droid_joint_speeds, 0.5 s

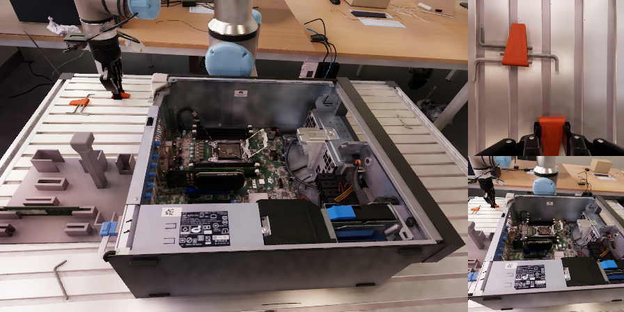R joints -12 -87 143 -146 -90 -192, 59 -361 14, 0 0 -100, -100 0 0, 27. Camera 767 -94 484, -68 10 -73, 7 99 7

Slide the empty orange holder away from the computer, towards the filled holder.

[0.00, 0.00, 0.00, 0.00, 0.00, 0.00, 0.52]
